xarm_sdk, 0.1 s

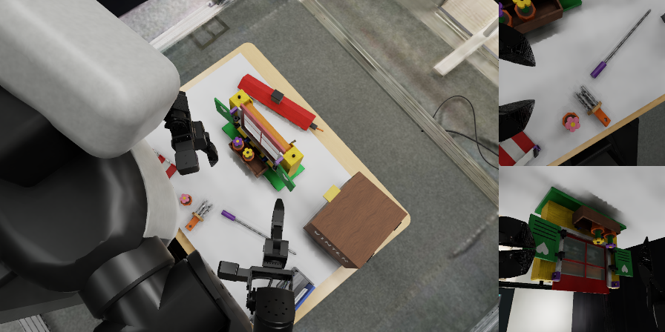R 270 -166 172, 67 66 -34, 24 24 94, 0. L 176 51 120, -8 -30 -95, -89 45 -7, 46. Camera 117 -236 1142, 15 19 -97, 78 -62 0
right.set_servo_cartesian([269.7, -165.6, 172.1, 109.8, 0.0, 134.8])
right.set_gripper_position(0)
left.set_servo_cartesian([176.4, 50.7, 119.5, -175.8, -17.8, -117.9])
left.set_gripper_position(419)

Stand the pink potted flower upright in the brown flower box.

right.set_servo_cartesian([269.6, -165.8, 172.0, 109.8, 0.0, 134.8])
left.set_servo_cartesian([147.5, 52.5, 116.2, -176.6, -24.0, -113.7])
left.set_gripper_position(416)
